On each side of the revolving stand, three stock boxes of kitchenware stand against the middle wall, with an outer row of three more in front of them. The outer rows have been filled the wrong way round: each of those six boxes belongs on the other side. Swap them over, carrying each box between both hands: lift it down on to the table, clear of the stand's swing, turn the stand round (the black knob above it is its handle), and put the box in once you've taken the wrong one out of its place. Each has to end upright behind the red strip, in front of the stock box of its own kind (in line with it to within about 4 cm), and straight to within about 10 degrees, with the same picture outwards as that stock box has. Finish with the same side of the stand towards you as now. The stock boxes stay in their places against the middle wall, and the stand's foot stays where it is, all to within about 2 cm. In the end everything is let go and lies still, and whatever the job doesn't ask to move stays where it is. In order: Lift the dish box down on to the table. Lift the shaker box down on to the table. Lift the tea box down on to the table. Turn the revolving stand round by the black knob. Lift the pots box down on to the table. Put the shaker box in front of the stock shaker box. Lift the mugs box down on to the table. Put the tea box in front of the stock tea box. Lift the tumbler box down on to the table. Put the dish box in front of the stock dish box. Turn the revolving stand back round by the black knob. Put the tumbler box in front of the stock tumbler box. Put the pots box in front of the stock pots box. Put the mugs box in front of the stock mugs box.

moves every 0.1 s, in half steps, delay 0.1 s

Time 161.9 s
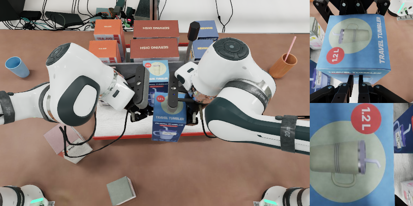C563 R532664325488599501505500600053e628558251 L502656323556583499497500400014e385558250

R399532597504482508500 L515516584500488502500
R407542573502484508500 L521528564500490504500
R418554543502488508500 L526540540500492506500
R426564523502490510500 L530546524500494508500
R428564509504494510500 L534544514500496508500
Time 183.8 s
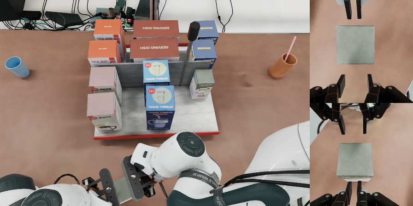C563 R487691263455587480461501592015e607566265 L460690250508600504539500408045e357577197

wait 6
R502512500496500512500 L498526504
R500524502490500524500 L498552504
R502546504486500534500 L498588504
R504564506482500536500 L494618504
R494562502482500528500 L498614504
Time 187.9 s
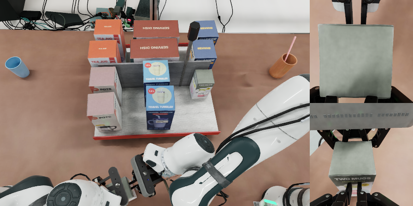C563 R484695261437572472461501592015e610580292 L464704252509600501542497409045e376569206

R536374502504506500500 L586368529508512492500
R544376502502506498500 L596372525504512492500
R558380497498506502500 L608388527506512492500
R564388497494504504500 L614402531508514494500
R570408503496506504500 L620422539508512494500
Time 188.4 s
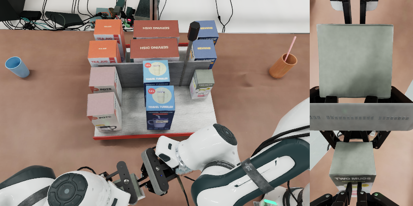C563 R496677262436572473462502592015e628569284 L476687254510599499538496408045e374571203

R574426505496506504500 L624438545508512494500
R578446509498508502500 L626456547504512494500
R582460507496508502500 L630468545502512492500
R586466509496506504500 L632472545502512492500
R590468509494506506500 L634472547502514490500
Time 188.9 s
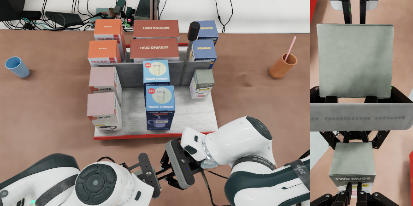C563 R512671268436573478467500594015e649565275 L491682261510599503534499406045e387569208

R592466513494506506500 L635468557508516492500
R594464515494506508500e644530455 L635466563512516494500
R598468523494506508500 L645468569514514494500
R598470529498504506500 L653472573514512492500
R600476539498504506500 L661474580512514492500
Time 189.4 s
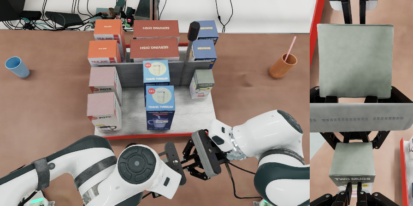C563 R530671277435574482473500596015e669567266 L510682271510599504528501404045e404569220

R600478549500506506500 L665474586512516492500
R597478563496508508500 L669476600512520494500
R595480575494508508500 L675480606512520494500
R599496591492508504500 L679490614512522494500
R605514605494506498500 L681498620512522492500
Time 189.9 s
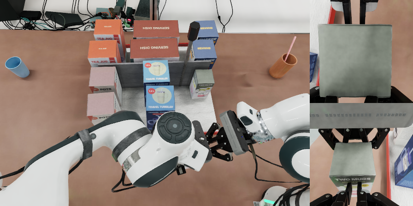C563 R550669293432572486479499598015e685573250 L529679288512599501523498403045e422576231

R597516611494504498500 L673502626512524492500
R585516615494504498500 L663502630512524492500
R561512615492506498500 L643500629510524492500
R541512618492506498500 L627500629508524492500
R523518616492506492500e453470580 L607504623508522492500
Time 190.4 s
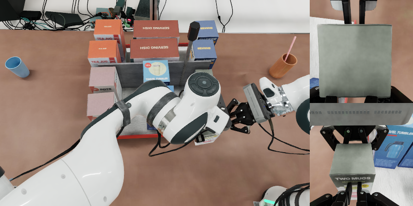C563 R568668318428569491487499599015e688575245 L547679315514599501515499401045e439592245

R511522612494504488500e443466593 L591508617506522492500
R497532602494502484500 L577516603506520492500
R491538594496502484500 L567522589506520492500
R487548578496500482500 L563532575506518492500
R483556566496500482500 L559538563506516490500
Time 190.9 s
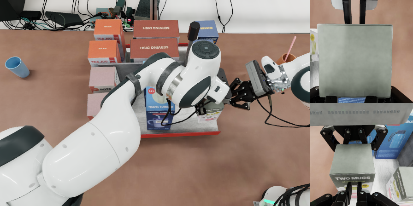C563 R572671340430571495493499600015e683573257 L551682338515599501509499400045e446605262

R480562546496500484500 L554546545506514490500
R476566532496500488500 L550550532506514492500
R476564514496500492500 L544550514506512492500
R478560502 L542548502506510492500
R480550492 L544540494506508492500
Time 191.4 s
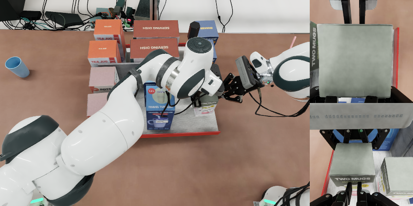C563 R571681348434575496493500600015e676571269 L550692347515599500507499400045e447613270

R482542484496500500500 L546532490506508492500
R490530484498502498500e488500516 L538522490504508494500
R498524484 L528518490504508496500
R526516490498504496500 L502508488502508498500
R554512495500504494500 L478504486502508500500
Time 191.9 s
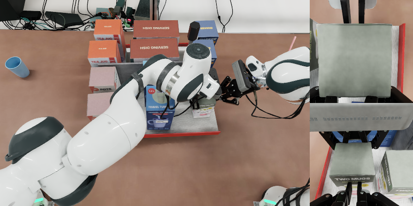C563 R572685349434575497494499600015e675572272 L549698347514599500507499400045e448615270

R552512493498504494500 L478502486502508500500
R544512490498502494500 L482496486502506500500
R530516478496498494500 L488492486502506500500
R520518474496496494500 L494492488502506500500
R518520472496496494500 L496496490502506500500
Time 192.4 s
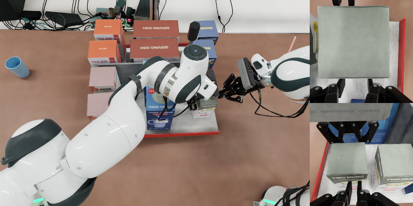C563 R575685351434575499496499600015e676572270 L547698346513599500507500400045e448613268

R518518476496498494500 L496498492502506500500
R518516484 L498498492
R514510492 L498498494
R508508500 L500498496
R504504502
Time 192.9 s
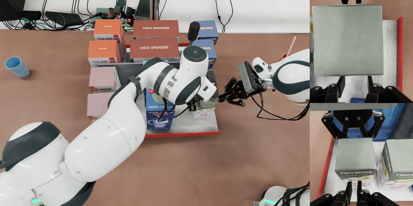C563 R577686347435575496496501600015e676571269 L547697345513599501504501400045e448612266

R502504504
R500502504
R500502504
hold
R498498504
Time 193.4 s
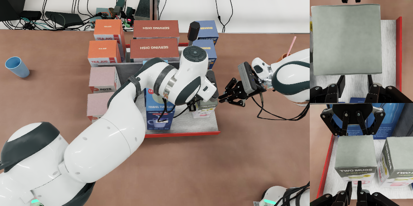C563 R578687347436577497495500600015e675571268 L546697345513599501504500400045e448612266

R496496504
R496496504
R496496504
R496496504
R496496502
R494498502
R494498500
R496498500
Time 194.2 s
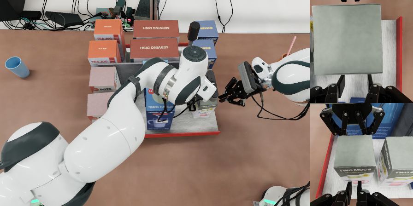C563 R578687348436577497495500600015e674570268 L546697345513599501504500400045e448612266

hold
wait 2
R502480498 L500482498
R504458496 L498462496
R512416492 L490420492
R520382488 L480382486
